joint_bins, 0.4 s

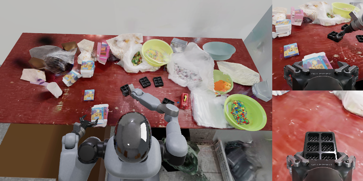R joints -11 84 -52 53 71 -30 16, 678 98 14, 56 36 -74, 54 -84 0, 93. L joints 128 -72 -75 -137 -28 30 30, 309 346 201, 81 -20 -56, -25 -97 -3, 102. Camera -142 -9 1359, 52 1 -85, 3 -100 1

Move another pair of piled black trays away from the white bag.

128 127 127 129 129 129 128 255 128 128 128 128 128 128 128 255
